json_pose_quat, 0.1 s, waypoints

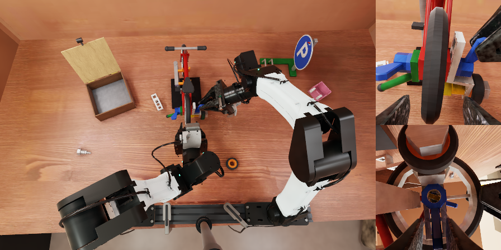R 344 -15 136, -12 86 -49, -99 -7 12, 22. L 282 30 112, 96 5 -26, 5 -100 0, 49. Camera 60 23 786, 32 2 -95, -1 -100 -2
{"right": {"position": [0.344, -0.015, 0.136], "rotation": [0.306, -0.611, 0.610, 0.401], "gripper": 0.022}, "left": {"position": [0.282, 0.030, 0.112], "rotation": [0.014, -0.793, -0.021, -0.609], "gripper": 0.049}}

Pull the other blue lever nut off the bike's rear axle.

{"right": {"position": [0.344, -0.038, 0.155], "rotation": [0.320, -0.647, 0.592, 0.358], "gripper": 0.024}, "left": {"position": [0.258, 0.023, 0.132], "rotation": [-0.014, -0.784, -0.053, -0.619], "gripper": 0.047}}
